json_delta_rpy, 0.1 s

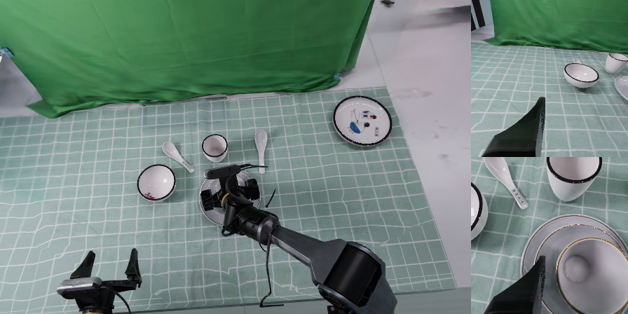R 352 8 78, 55 9 -83, 18 -98 1, 96. L 177 286 141, 96 -4 -28, -1 -100 9, 99. Camera 46 -15 936, 42 0 -91, -5 -100 -2

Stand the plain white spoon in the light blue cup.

{"right": {"position": {"x": -0.9, "y": 0.0, "z": 2.7}, "rotation": {"roll": 0.3, "pitch": -0.2, "yaw": 0.0}}}
